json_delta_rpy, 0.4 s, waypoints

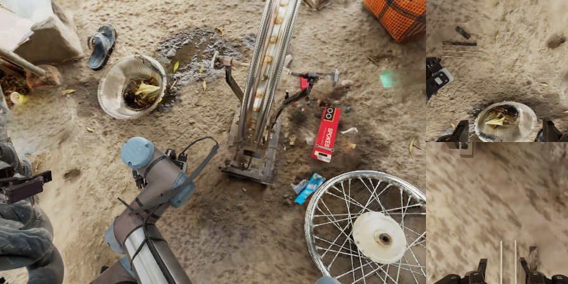R 448 147 88, 0 0 -100, -100 7 0, 40. L 366 367 421, 47 3 -88, -2 100 2, 87. Camera 364 -80 845, 28 11 -95, 15 -99 -8

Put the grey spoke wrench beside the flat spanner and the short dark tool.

{"right": {"position": {"x": -43.1, "y": -176.5, "z": 80.1}, "rotation": {"roll": -0.5, "pitch": 0.7, "yaw": -1.8}}}
